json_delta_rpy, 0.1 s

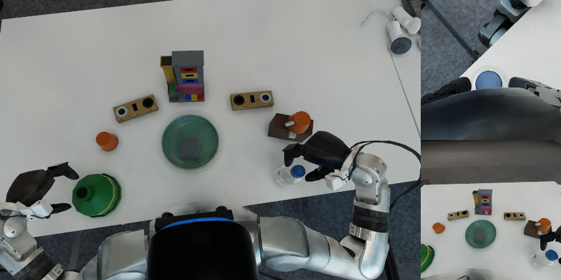R 137 -245 135, -36 34 -87, 68 73 1, 44, tips -25 55 123, -25 113 123, -53 48 55. L 142 328 122, -11 -50 -86, 98 -22 0, 58, tips 29 47 122, 32 121 119, 58 47 55. Camera 61 -17 725, 29 -3 -96, -10 -100 0

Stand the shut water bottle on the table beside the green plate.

{"right": {"position": {"x": 0.9, "y": -0.4, "z": 1.5}, "rotation": {"roll": -0.1, "pitch": -0.4, "yaw": 0.0}, "grip": 0.00}, "left": {"grip": 0.67}}
